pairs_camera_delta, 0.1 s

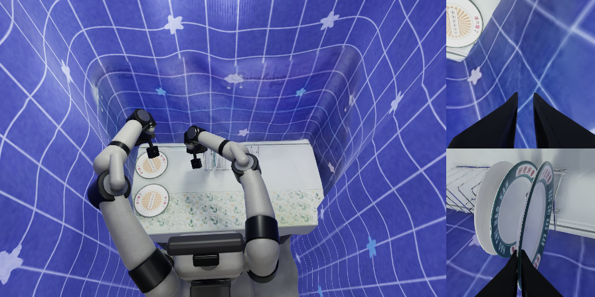R -86 2 1244, 39 21 89, -92 13 37, 3. L -373 -22 1063, -62 43 66, -59 30 -75, 16. Camera 1270, 0 -52 -85

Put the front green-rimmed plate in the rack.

R: position x=+0 y=+4 z=+11 rotation rx=-0.2 ry=+0.1 rz=-0.2 grip=-3 | L: position x=+0 y=+0 z=+0 grip=+1
